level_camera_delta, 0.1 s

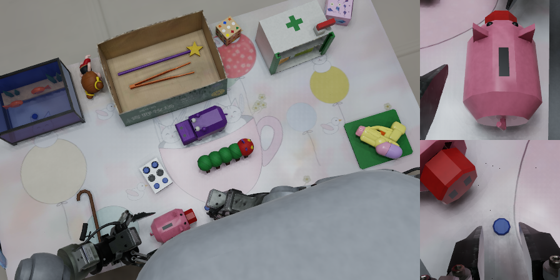R 2 1184 98, -49 86 10, 21 1 98, 28. L -119 1131 42, 71 61 35, 44 0 -90, 80. Camera 1221, 0 97 22, 100 0 0

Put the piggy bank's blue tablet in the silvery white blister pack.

R497518501500500499499 L500500500500500500502
